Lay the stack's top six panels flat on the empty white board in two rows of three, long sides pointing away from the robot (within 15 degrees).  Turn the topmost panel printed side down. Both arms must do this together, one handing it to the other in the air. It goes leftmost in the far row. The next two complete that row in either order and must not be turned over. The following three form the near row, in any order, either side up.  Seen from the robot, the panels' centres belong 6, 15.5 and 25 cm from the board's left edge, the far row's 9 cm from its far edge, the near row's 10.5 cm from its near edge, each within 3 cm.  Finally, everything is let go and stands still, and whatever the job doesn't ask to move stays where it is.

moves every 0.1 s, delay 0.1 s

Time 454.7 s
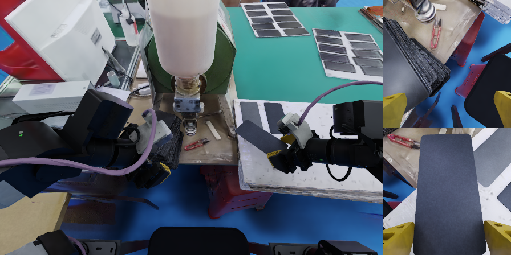C557 R561617307456577547573501568071 L477605296546583531559497419091

R537509525503526498500 L482498511499482501500
R538510525502527498500 L482497512499481501500
R539509524503527498500 L483497512499481501500
R539508524503528499500 L484496513499481501500
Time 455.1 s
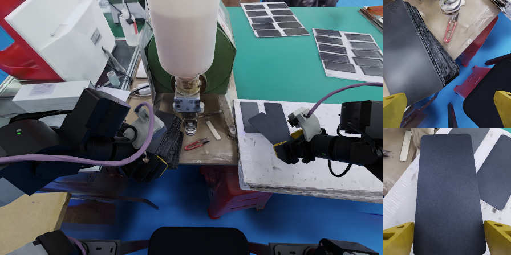C557 R570619313467576556587500550071 L473606299539585536571497430091

R540508524503528499500 L485496514499481501500
R540507524503528499500 L486496515499481501500
R539506523504527498500 L488497516499482501500
R531503518504521498500 L490497513500485501500
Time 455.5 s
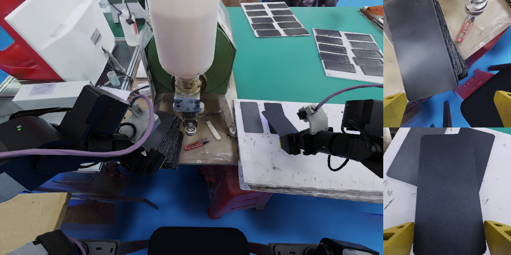C557 R579622320480576562596502529071 L470606302532586540582496442091

R529501517504520498500 L492497512500487501500
R527500515504518498500 L494497512500488500500
R527500515504517497500 L495497513501489500500
R525497514504516497500 L496498512501490500500
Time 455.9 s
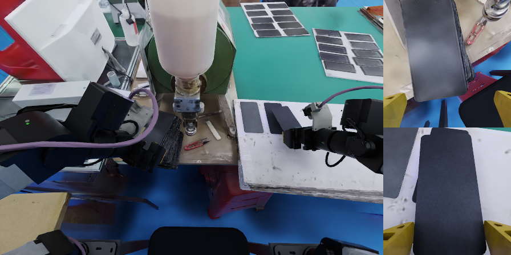C557 R584624323489576564599502514071 L469607305527587542588496452091

R522495513505513497500 L496497510501492500500
R520494512505512497500 L498495510502493500500
R520493513505511497500 L498494511502493500500
R520493513505511497500 L498495511502493500500
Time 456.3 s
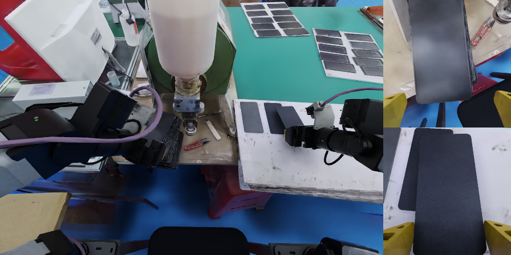C557 R587625325494576565600502506071 L468608306523588542590496457091

R520493513505512496500 L499495511502493500500
R519492513505511496500 L499496510502494500500
R517492511505509496500 L499495508503495499500
R514491510504507497500 L499494507503497499500
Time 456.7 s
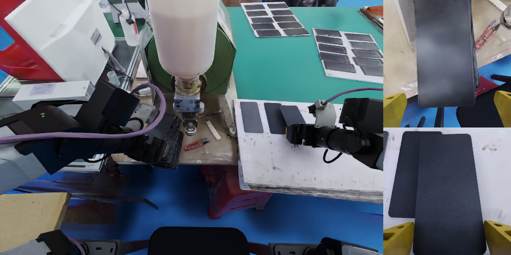C557 R590626327498576565600502500071 L468609308521588542592497462091

R513491508504506497500 L500493506503498499500
R512492508504506497500 L500494506503498499500
R512493506504506497500 L500494506503498499500
R511494506503505496500 L500494506503498499500
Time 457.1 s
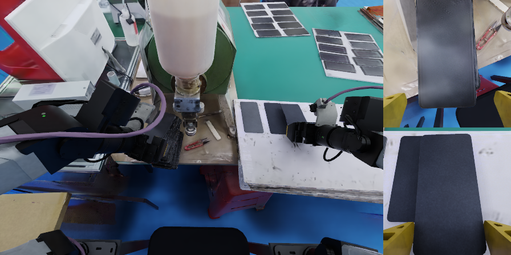C557 R590625328499575566600502498071 L468609308520588543593497463091

R510495505503504497500 L500494505
R507496504502503498500 L500495503
R504497503502502499500 L499498502
R501498502 L499499500
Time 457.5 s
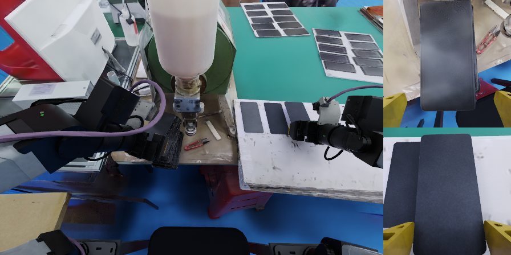C557 R593624329503574567600500495071 L468607310520587545593497464091

hold
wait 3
R503503502 L500506500
R507505504 L500513501
R513508508 L500516500
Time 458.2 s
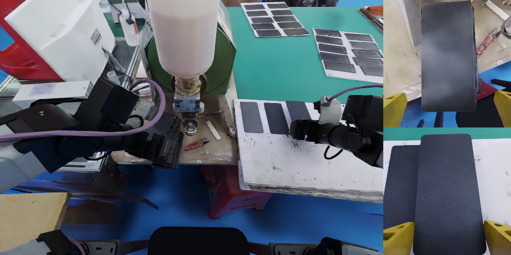C557 R594624329505574568600500493071 L468607310521586546593497464091

R515508509 L499520498
R510505508 L498517497
R506504508502496499500 L499514498
R504504508502496500500 L499513498
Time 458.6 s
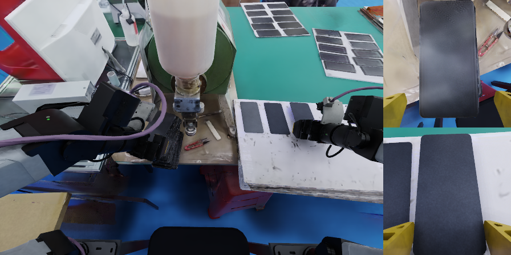C557 R599628331507575566600500490071 L468609311521586547593496464091

R505505508502496500500 L498514497
R504505506501497500500 L498515496497501502500
R501505504501497500500 L497515496497501502500
R499505503501496500500 L498514496497501502500
